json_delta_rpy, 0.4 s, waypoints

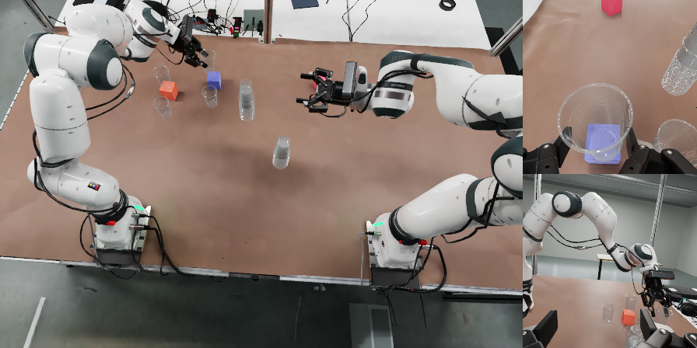R 372 -108 373, 13 99 -4, 98 -12 14, 89. L 675 278 158, 5 -67 -74, -100 -8 0, 62. Camera -266 -20 1124, 39 1 -92, 7 -100 1

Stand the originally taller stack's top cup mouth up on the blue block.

{"right": {"position": {"x": -1.9, "y": -0.9, "z": -0.7}, "rotation": {"roll": 0.1, "pitch": -0.3, "yaw": 0.6}}, "left": {"position": {"x": 1.8, "y": 0.9, "z": -1.8}, "rotation": {"roll": -0.1, "pitch": -0.1, "yaw": -0.6}}}
